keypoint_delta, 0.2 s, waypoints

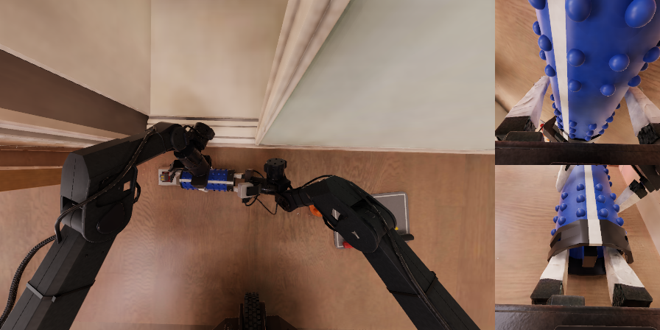R -64 559 -78, -94 32 8, 6 -8 100, 36. L -146 555 -68, 11 86 -50, 3 50 87, 77. Camera 605, 0 100 -3, 100 0 0

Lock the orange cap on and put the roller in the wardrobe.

R534489499501504493500503502 L500500500499480466501520535
